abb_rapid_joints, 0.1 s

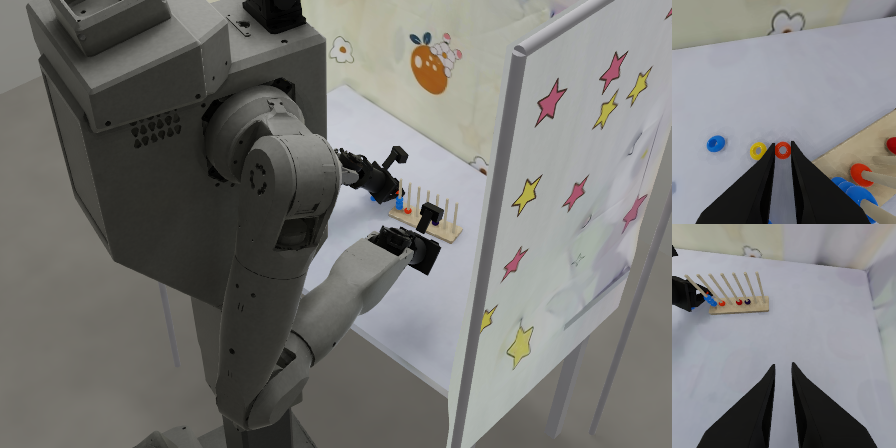R joints 20 -6 23 109 0 -41 -4, 437 -15 148, 69 26 -67, 35 -94 -1, 19. L joints -1 25 -18 -74 29 20 -5, 585 305 15, 74 -5 -67, -7 -100 0, 18. Torso joints -135. Base. Camera -471 -1095 1563, 38 62 -69, 85 -53 0
T_ROB_R: MoveAbsJ [19.8,-5.6,22.6,109.3,0.2,-40.9,-3.6], vmax, fine, tool0;
T_ROB_R: g_MoveTo 18.8;
T_ROB_L: MoveAbsJ [-0.7,24.7,-17.6,-74.4,29.2,19.7,-5.4], vmax, fine, tool0;
T_ROB_L: g_MoveTo 17.9;
Set_torso [-135.0];
Set_base [0.0,0.0,0.0];

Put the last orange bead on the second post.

T_ROB_R: g_MoveTo 20.3;
T_ROB_L: MoveAbsJ [-1.8,24.8,-16.5,-78.4,29.8,22.3,-8.0], vmax, fine, tool0;
T_ROB_L: g_MoveTo 15.7;
Set_base [-0.4,0.2,0.0];
